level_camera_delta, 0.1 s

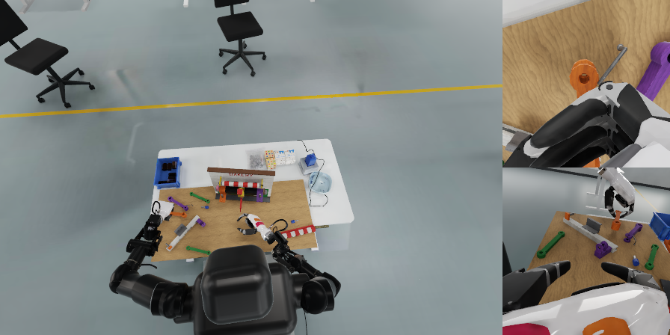R -66 1153 309, -96 28 -6, -10 -14 98, 33, tips -25 117 189, -27 170 196, -32 130 140, -50 131 137, -69 135 136. L -448 1250 398, 4 100 1, 18 -1 98, 14, tips 24 129 188, 25 165 193, 33 132 138, 50 134 137, 68 137 134. Camera 1314, 0 87 49, 100 0 0

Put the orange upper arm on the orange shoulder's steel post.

R480477508512497512499t500500500 L536488491498501484486t500500500
